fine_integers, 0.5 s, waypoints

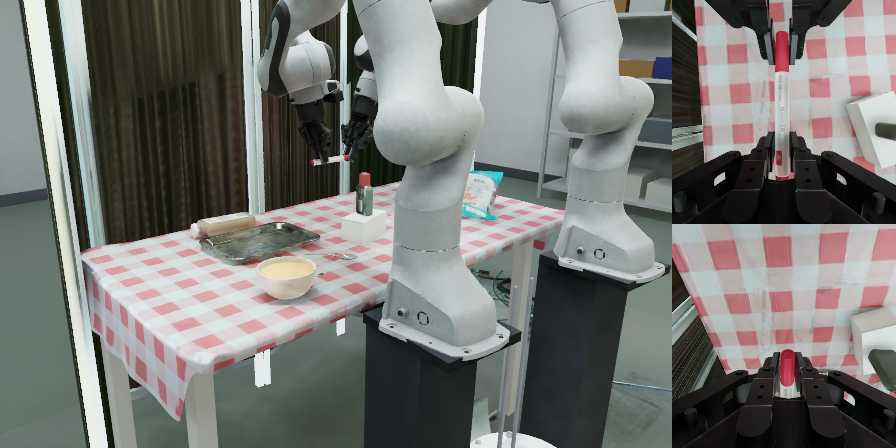R 603 -44 170, -2 42 -91, -100 -4 1, 14. L 600 54 178, 0 -26 -97, -100 -3 0, 14. Camera -651 904 468, 77 -56 -30, -58 -81 0
60328,-4420,17003,-20257,19522,4544,1367,59983,5396,17751,21131,-20503,2723,1381

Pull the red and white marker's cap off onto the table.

60602,-8674,16989,-20272,19488,4501,19,60003,7734,17794,21171,-20500,2748,5
